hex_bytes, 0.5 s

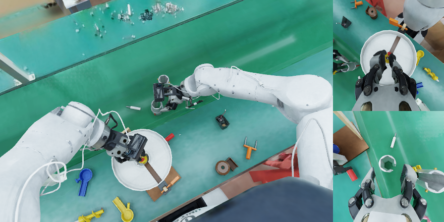R -25 823 323, -70 70 -9, -11 1 99, 73. L -93 694 77, 66 70 -28, -40 0 -92, 6. Camera 910, 0 95 33, 100 0 0

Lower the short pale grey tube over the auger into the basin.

7D47DD8D58628007BE623804805804800800800FFF
